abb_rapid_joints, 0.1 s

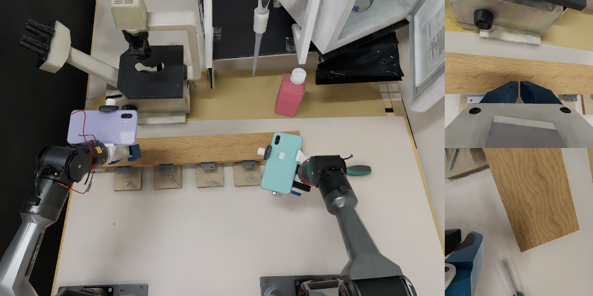R joints 3 83 -53 5 51 66, 303 -268 49, 26 6 -96, 92 -31 23, 9. L joints -12 81 -73 -6 54 120, 364 168 176, 51 -23 -83, 1 -96 27, 2. Camera 31 -43 973, 38 -2 -92, -4 -100 1
T_ROB_R: MoveAbsJ [2.9,82.6,-53.1,4.5,50.6,65.9], vmax, fine, tool0;
T_ROB_R: g_MoveTo 9.2;
T_ROB_L: MoveAbsJ [-12.2,80.9,-73.4,-5.6,54.2,119.7], vmax, fine, tool0;
T_ROB_L: g_MoveTo 2.2;

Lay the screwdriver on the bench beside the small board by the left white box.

T_ROB_R: MoveAbsJ [-1.6,82.1,-53.9,-1.8,52.3,61.7], vmax, fine, tool0;
T_ROB_L: MoveAbsJ [-8.7,78.4,-78.6,-2.6,58.9,120.6], vmax, fine, tool0;
T_ROB_L: g_MoveTo 3.0;
